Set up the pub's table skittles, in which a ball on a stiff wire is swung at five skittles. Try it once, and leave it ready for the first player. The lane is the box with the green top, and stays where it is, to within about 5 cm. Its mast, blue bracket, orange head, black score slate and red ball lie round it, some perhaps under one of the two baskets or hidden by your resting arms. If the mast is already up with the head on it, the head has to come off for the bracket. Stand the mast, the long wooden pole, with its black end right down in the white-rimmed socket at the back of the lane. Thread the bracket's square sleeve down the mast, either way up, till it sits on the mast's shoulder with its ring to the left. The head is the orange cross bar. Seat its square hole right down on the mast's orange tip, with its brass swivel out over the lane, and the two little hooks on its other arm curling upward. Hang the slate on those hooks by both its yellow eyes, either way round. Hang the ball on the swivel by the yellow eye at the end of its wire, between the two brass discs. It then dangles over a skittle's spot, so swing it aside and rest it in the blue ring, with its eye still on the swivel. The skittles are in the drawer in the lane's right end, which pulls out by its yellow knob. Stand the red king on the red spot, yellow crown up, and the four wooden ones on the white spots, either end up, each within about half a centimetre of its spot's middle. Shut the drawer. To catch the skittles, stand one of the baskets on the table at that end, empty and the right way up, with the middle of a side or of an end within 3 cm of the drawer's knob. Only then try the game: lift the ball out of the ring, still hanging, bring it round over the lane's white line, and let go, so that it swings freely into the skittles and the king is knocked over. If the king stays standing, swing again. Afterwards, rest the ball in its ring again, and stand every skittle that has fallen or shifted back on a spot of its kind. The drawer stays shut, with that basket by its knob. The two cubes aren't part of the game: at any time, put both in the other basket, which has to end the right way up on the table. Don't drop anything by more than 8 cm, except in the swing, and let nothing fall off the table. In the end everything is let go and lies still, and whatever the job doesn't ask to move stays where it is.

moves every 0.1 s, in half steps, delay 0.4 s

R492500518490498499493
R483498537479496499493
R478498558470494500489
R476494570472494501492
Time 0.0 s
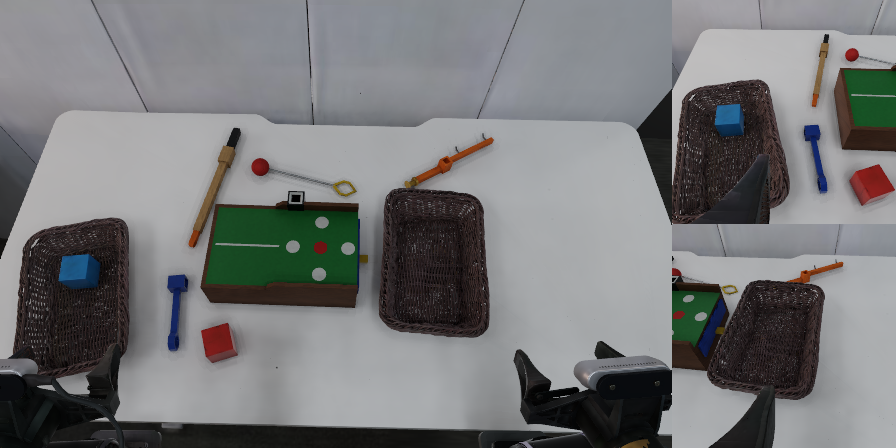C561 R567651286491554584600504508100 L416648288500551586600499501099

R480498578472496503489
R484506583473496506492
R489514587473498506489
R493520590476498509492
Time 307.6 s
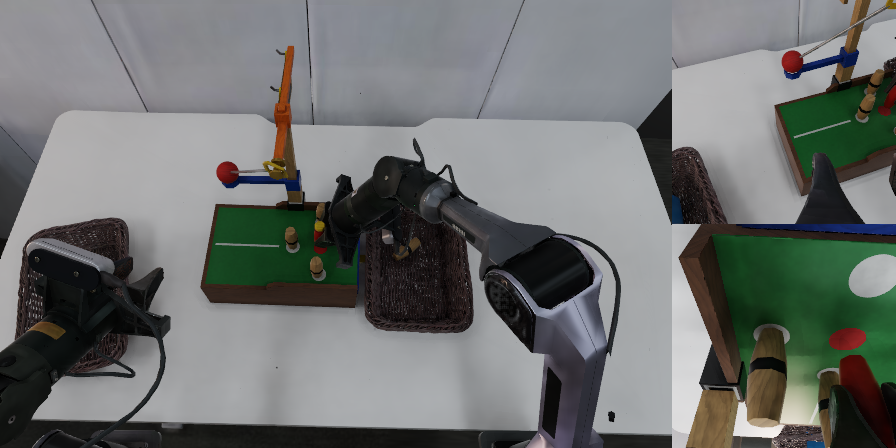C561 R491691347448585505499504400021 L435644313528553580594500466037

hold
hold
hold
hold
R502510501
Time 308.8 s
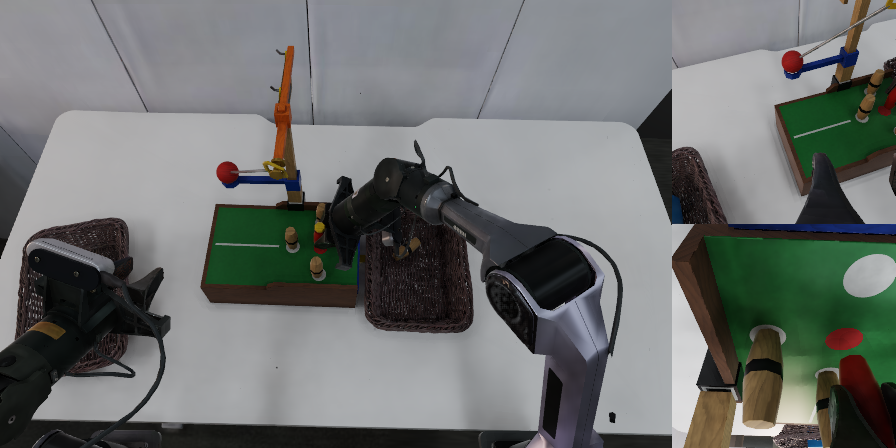C561 R491691346447585505497504400021 L435644313528553580594500466037

R504524501
R504524501
R503522499
R503518499
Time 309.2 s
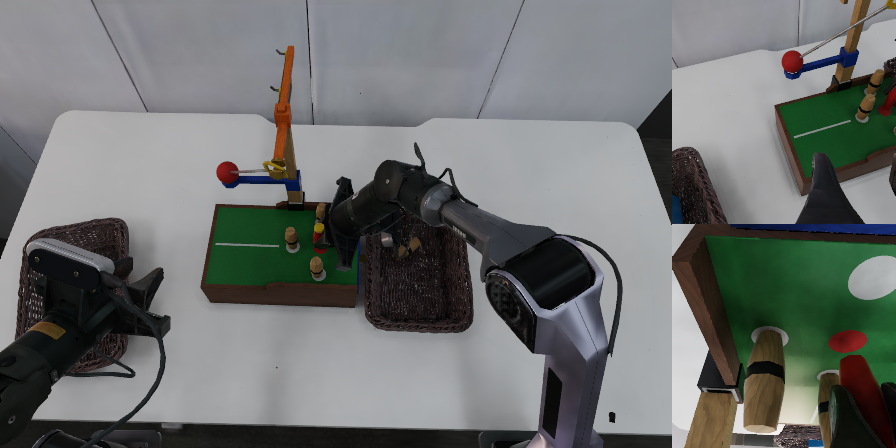C561 R490692346447584506498505400021 L435644313528553580594500466037

R503518499
R504518499
R504518499501500498517
R503514499501500498517
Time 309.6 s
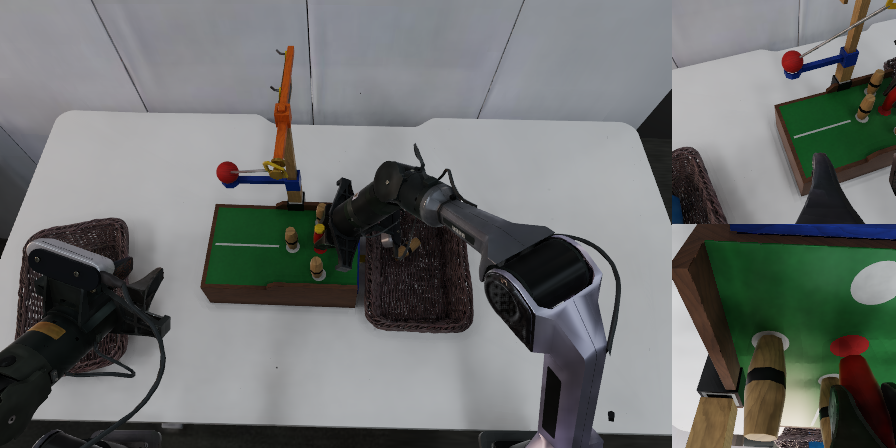C561 R491693347447584506498505400021 L435644313528553580594500466037

R502508501500500500514
hold
hold
hold
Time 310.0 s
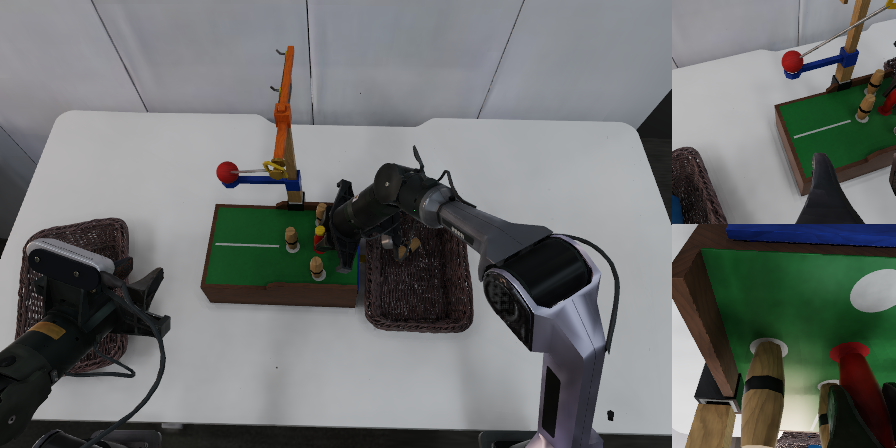C561 R491694346447585506498505400030 L435644313528553580594500466037

hold
hold
hold
hold
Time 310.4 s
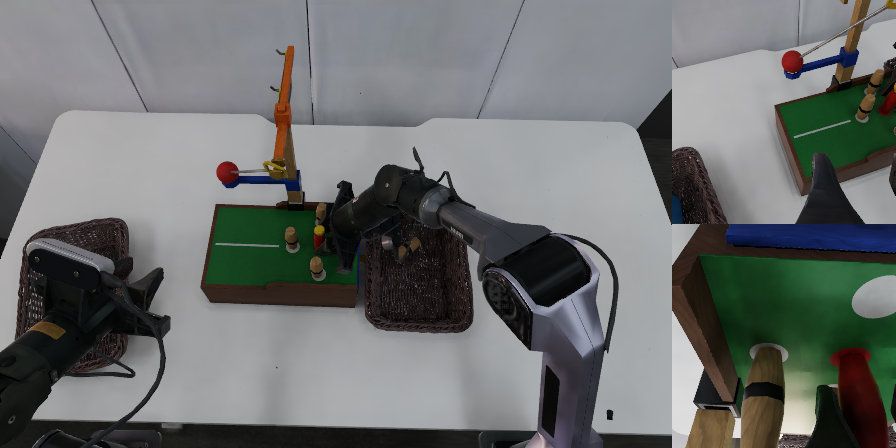C561 R491695347447585506497505400037 L435644313528553580594500466037

hold
R509476499
R518454498
R531430489503496497500
R542412483506490494500
R559426463517470489500
R573444447527454484500
R576470439532440479500
R574484438536434476500
R557498462536432476500
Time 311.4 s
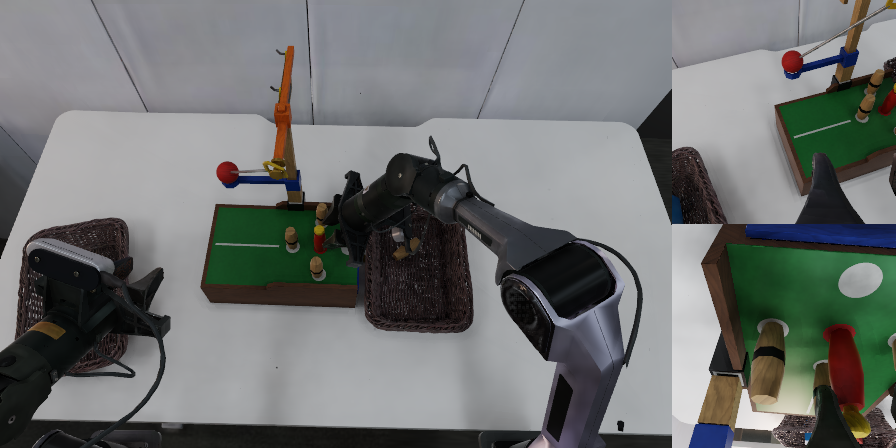C561 R497683345448585507502509400037 L435644313528553580594500466037

R544508481535432478500
R532514498535432478500
R527516503535430478500
R525516506533430477500
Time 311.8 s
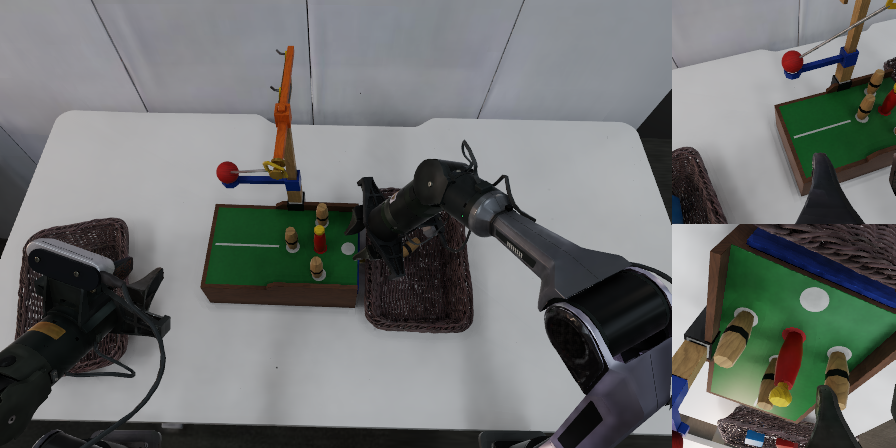C561 R508680336455589506537524410037 L435644313528553580594500466037

R524516510533430477500
R523518514531430477500
R523522514531428477500
R521522513529428476500
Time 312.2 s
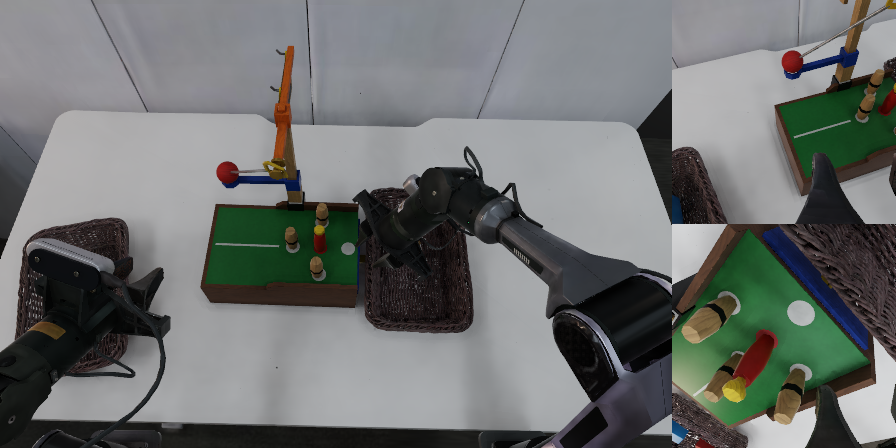C561 R513683335462592506569532436037 L435644313528553580594500466037

R519520513529428478500
R519520513527426477500
R519518513525426477500
R519518513524426474500
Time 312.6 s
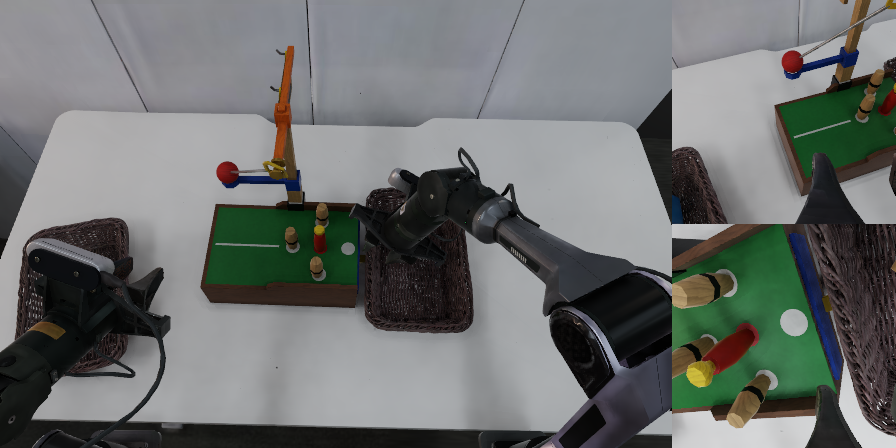C561 R517686337470595507591531472037 L435644313528553580594500466037

R519518513524426474500
R516516514523426476500
R516516514521424475500
R514514515519424475500
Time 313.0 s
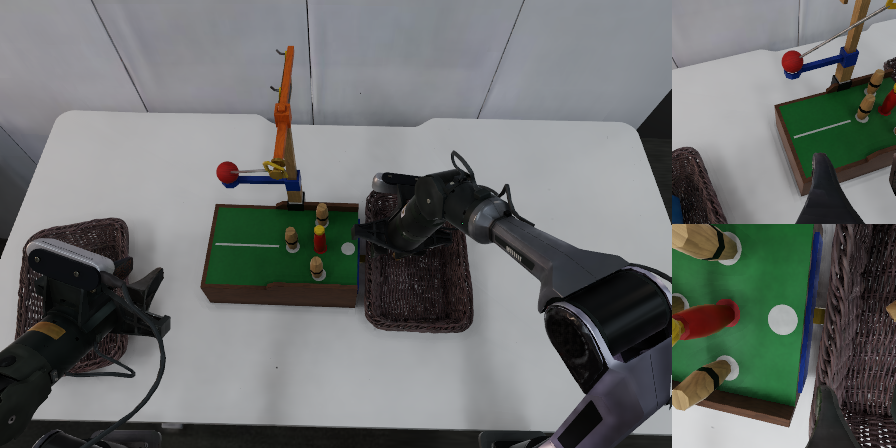C561 R520689339477597509597521514037 L435644313528553580594500466037

R514514515519424475500
R514512515517424476500
R515512518517426476500
R514512515515426474500
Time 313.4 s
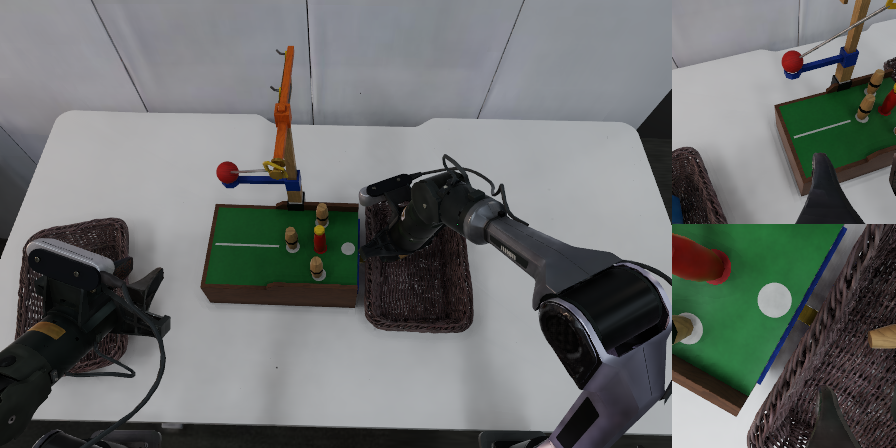C561 R523692341485598511585507553037 L435644313528553580594500466037

R513510517515426474500
R514510515513424473500
R514510515513424475500
R511510517511424474500
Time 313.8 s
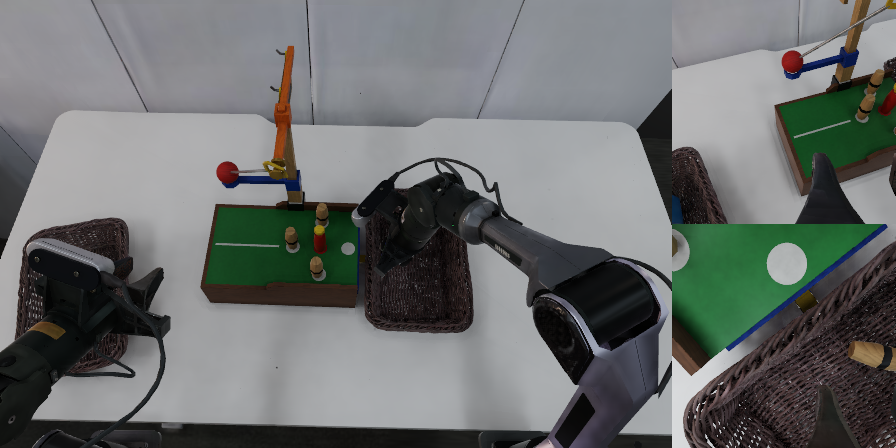C561 R526695343492599514557493582037 L435644313528553580594500466037

R511510517511424474500
R511510517510424472500
R509508516510426472500
R508508515507430473500
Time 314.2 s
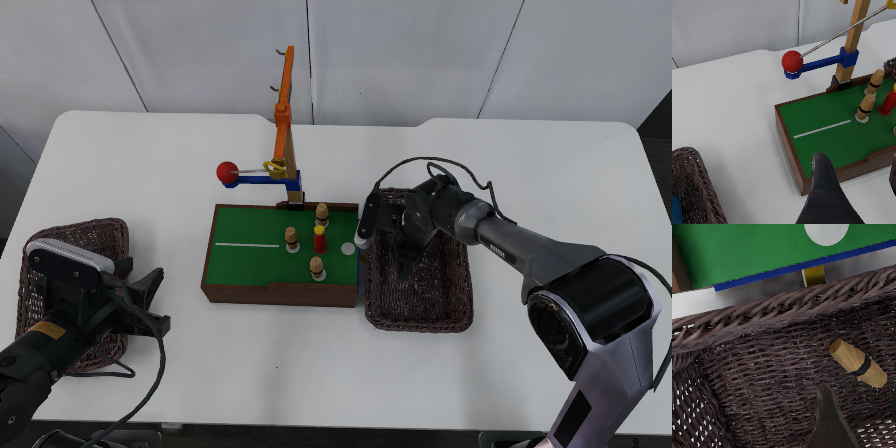C561 R529696345498599517518484597037 L435644313528553580594500466037

R506506513506436477500
R504506512505444480500
R502504511504452482500
R503504510503460484500
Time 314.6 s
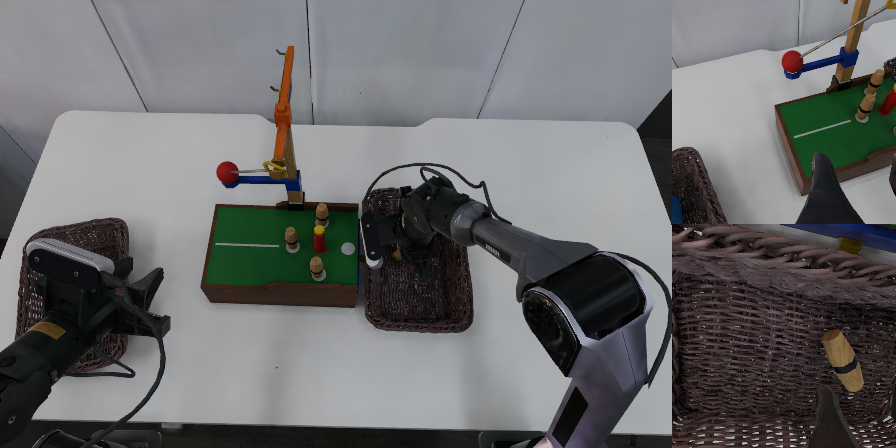C561 R531698347504598521476481595037 L435644313528553580594500466037

R502502507505468487500
R498500506503480491500
R496498505502488494500
R497498503503494499500
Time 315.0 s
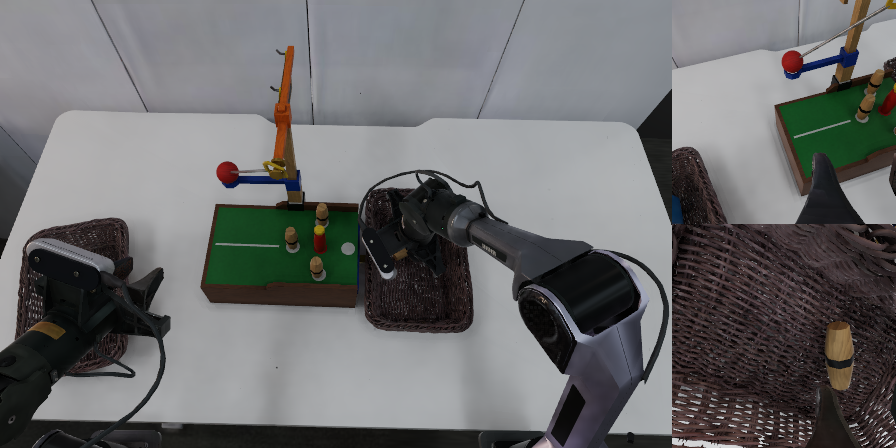C561 R533699348506597523450483585037 L435644313528553580594500466037

R497498503
R497496503
R497496503
R497496503
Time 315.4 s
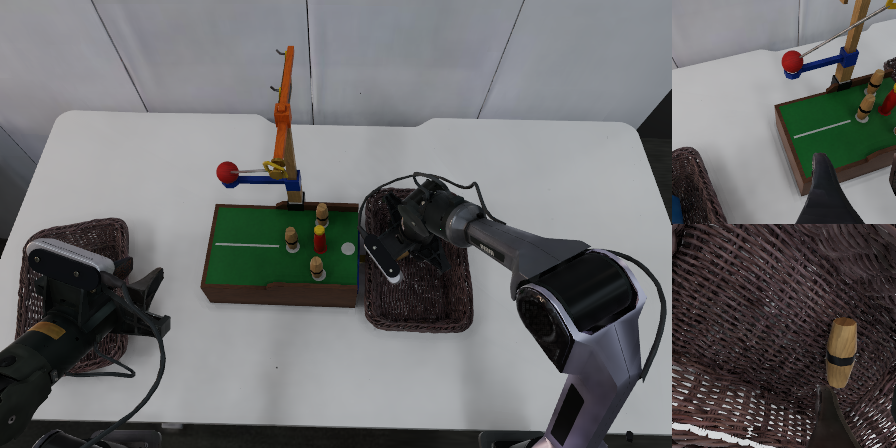C561 R533700348508597524443485581037 L435644313528553580594500466037

R497496503
R497498501
hold
hold
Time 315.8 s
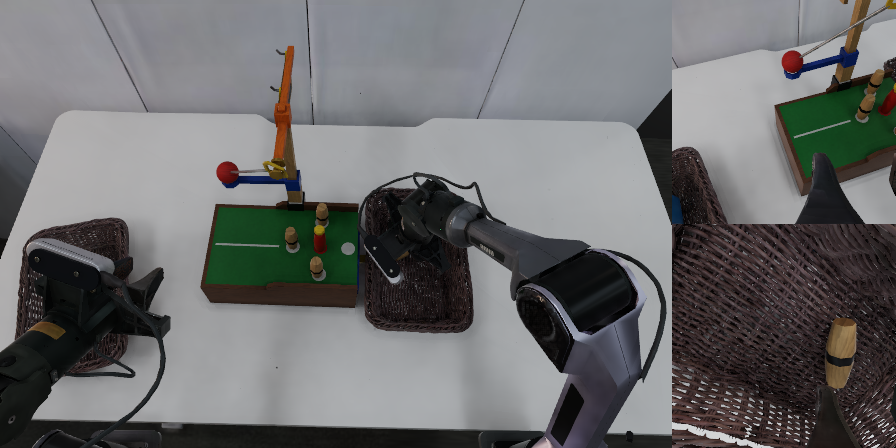C561 R533700348507597524442484580037 L435644313528553580594500466037

hold
hold
R504498501499514502500
R508498503498526506500
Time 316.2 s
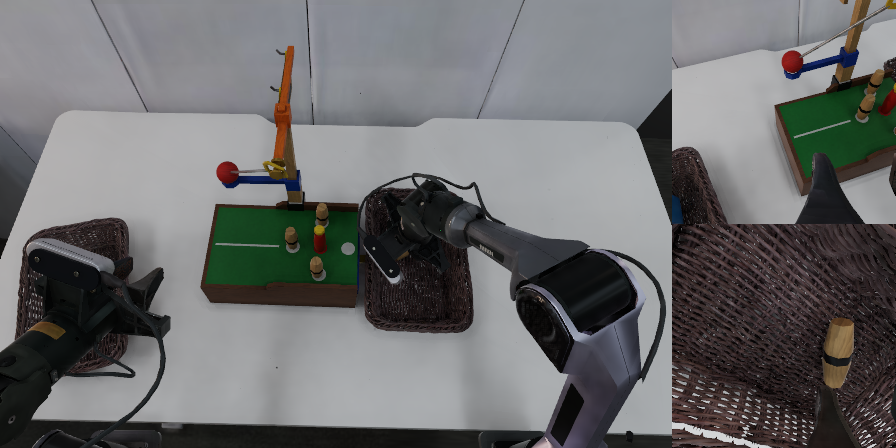C561 R532700349507597525442484580037 L435644313528553580594500466037

R509500503496546511500
R511500506495560515500
R511502506494574519500
R513506505491580520500
R512508502491582520500
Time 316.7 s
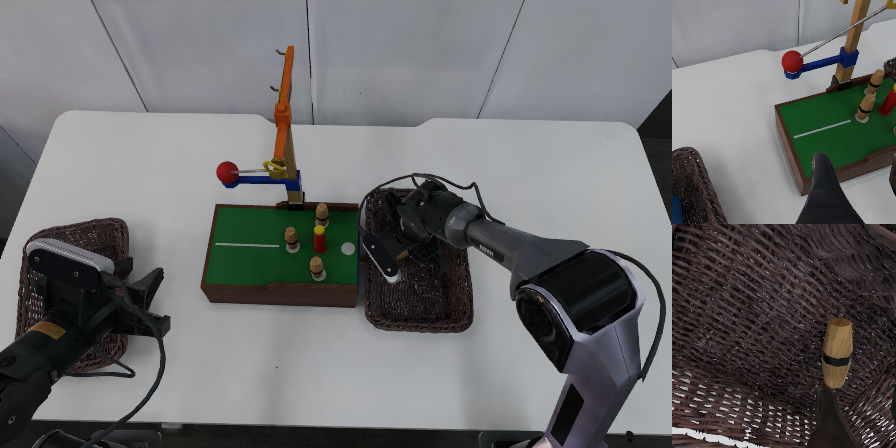C561 R532699349507597525449482584037 L435644313528553580594500466037

R511508504491584520500
R509506503491584520500
R509504503489584520500
R509504503490584518500
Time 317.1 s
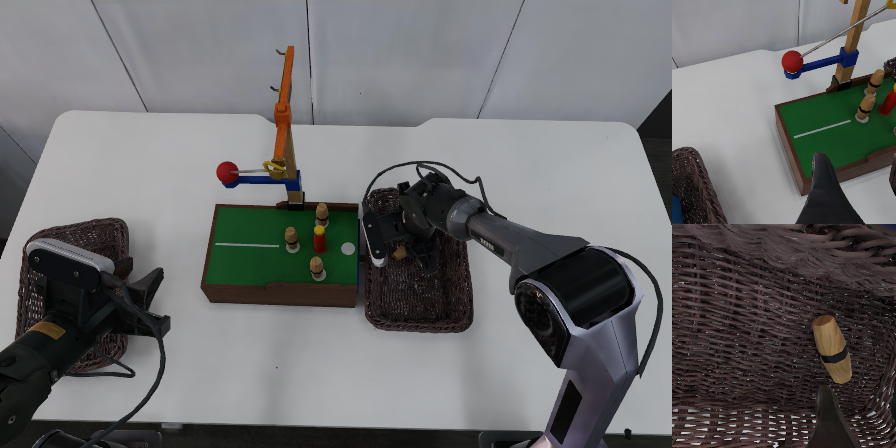C561 R534699350507598520487481597037 L435644313528553580594500466037

R509504503490584518500
R508504503490584518500
R508504503488582517500
R505504504488582517500
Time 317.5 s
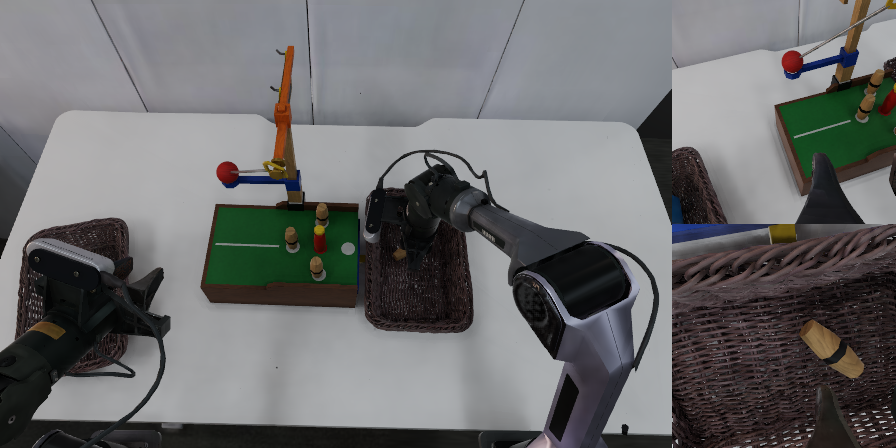C561 R535700351505599514532485594037 L435644313528553580594500466037

R505502504486584516500
R505502504487584514500
R504502501487584514500
R503502503485584514500
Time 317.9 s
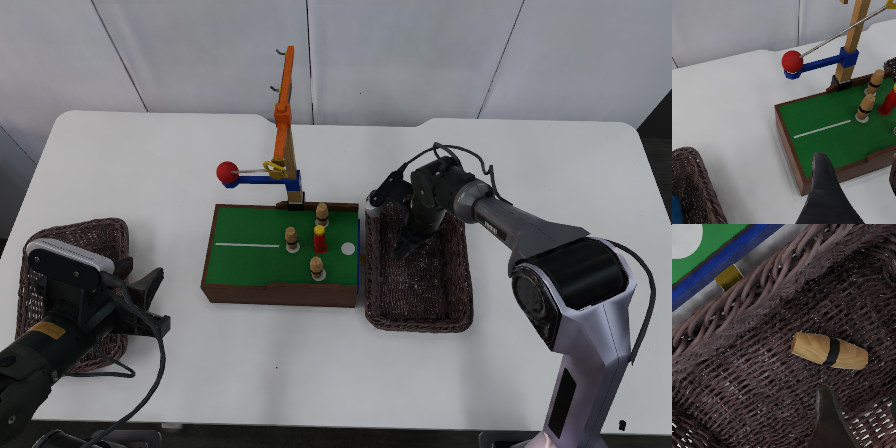C561 R536700351502600509566492575037 L435644313528553580594500466037

R503502503485584514500
R503500503483582513500
R503500503483582513500
R501498503483582511500
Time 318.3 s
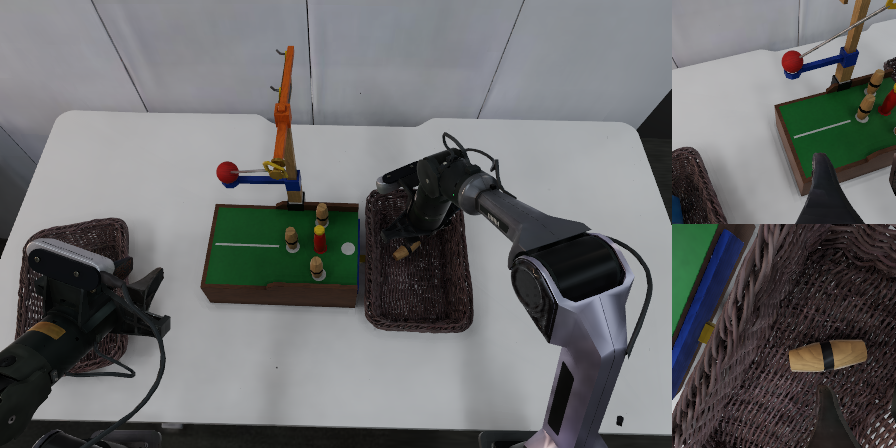C561 R536700352497600503594501534037 L435644313528553580594500466037

R501498504482582511500
R501498504480582510500
R501498504480582510500
R501498503480578510500
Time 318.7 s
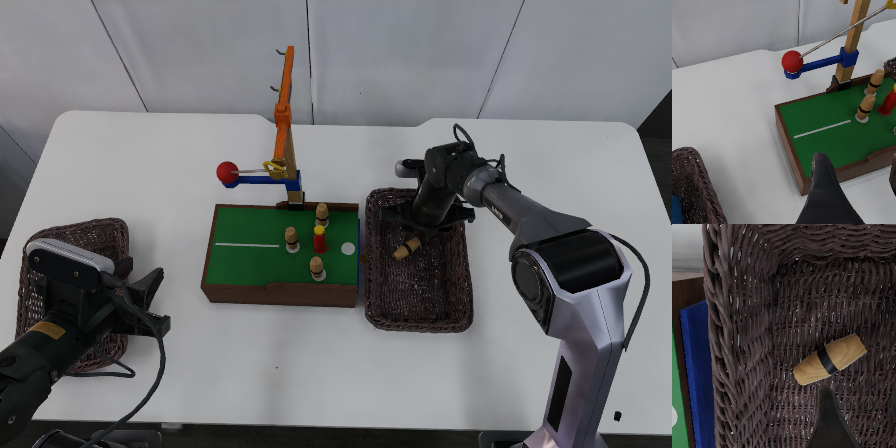C561 R536700353492600499599508490037 L435644313528553580594500466037

R501498503480572510500
R501498503482562509500
R499496502483554507500
R499496502485542506500
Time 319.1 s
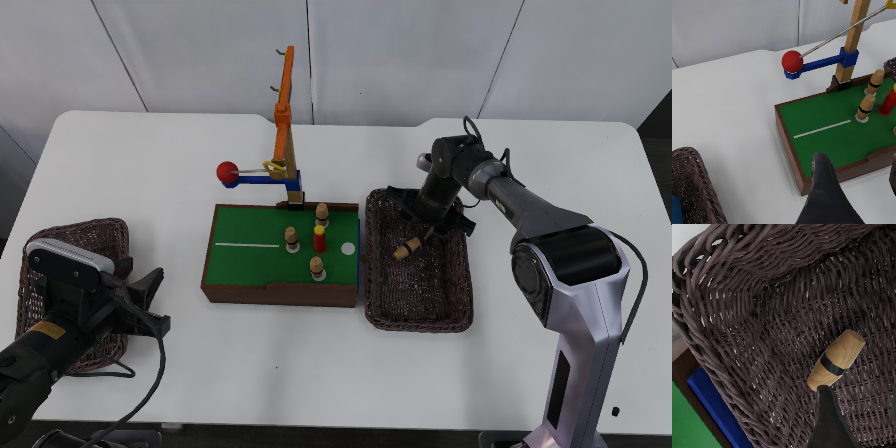C561 R536700353486599495585509448037 L435644313528553580594500466037

R500498500488534504500
R502500501490522503500
R502500501493514502500
R503500499495508503500
